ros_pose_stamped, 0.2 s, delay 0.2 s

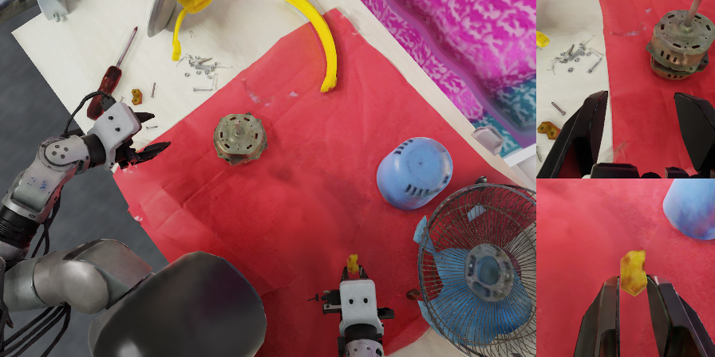R 253 -77 75, 58 62 -54, 77 -62 12, 16. L 165 306 116, 82 -15 -55, -20 -98 -2, 49. Camera 123 -13 949, 15 16 -98, 74 -67 0
right_pose: {position: {x: 0.2526, y: -0.0769, z: 0.0745}, orientation: {x: -0.779, y: -0.404, z: -0.453, w: 0.160}}
right_gripper: {position: 0.0164}
left_pose: {position: {x: 0.1648, y: 0.3060, z: 0.1157}, orientation: {x: 0.876, y: -0.093, z: 0.473, w: 0.037}}
left_gripper: {position: 0.0489}

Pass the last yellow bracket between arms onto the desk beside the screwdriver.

right_pose: {position: {x: 0.2483, y: -0.0113, z: 0.0985}, orientation: {x: -0.687, y: -0.563, z: -0.395, w: 0.234}}
right_gripper: {position: 0.0000}
left_pose: {position: {x: 0.1613, y: 0.2805, z: 0.1378}, orientation: {x: 0.846, y: -0.235, z: 0.471, w: 0.091}}
left_gripper: {position: 0.0497}
